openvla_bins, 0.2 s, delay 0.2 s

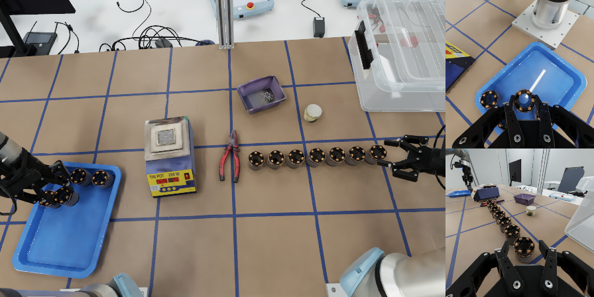R 489 11 771, -74 -19 65, 50 -80 34, 72. L -470 136 737, 29 64 71, -77 59 -22, 51. Camera 793, -6 -41 -91

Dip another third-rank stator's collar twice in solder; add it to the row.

128 127 125 128 128 128 211 128 127 125 128 128 128 31
